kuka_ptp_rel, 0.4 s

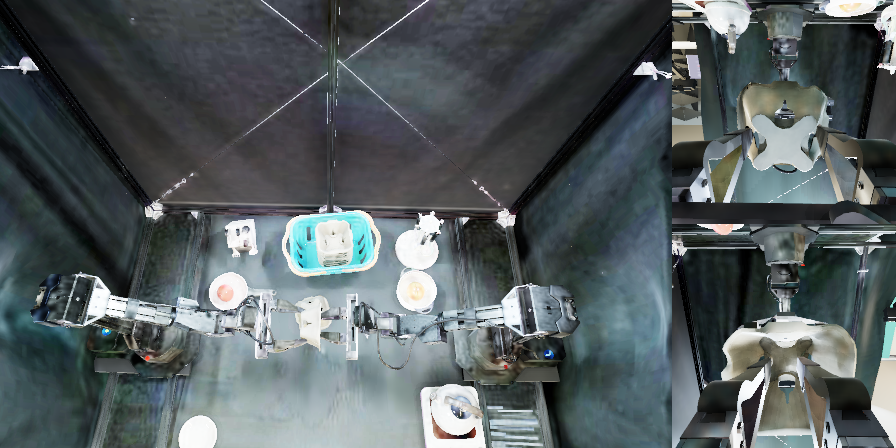R joints -1 -1 41 0 -39 1, 1 32 248, 0 100 -3, -100 0 0, 23. L joints 0 -16 58 -1 -42 0, -1 58 247, 0 -100 0, 100 0 -1, 58. Camera -223 -3 1254, 44 -1 -90, 2 -100 2

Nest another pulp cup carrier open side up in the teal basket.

R: PTP_REL {A1 0.00, A2 -0.06, A3 0.03, A4 0.21, A5 0.20, A6 -0.14}
R: GRIP(26.3)
L: PTP_REL {A1 0.01, A2 0.01, A3 0.00, A4 0.05, A5 0.01, A6 -0.07}
L: GRIP(21.5)
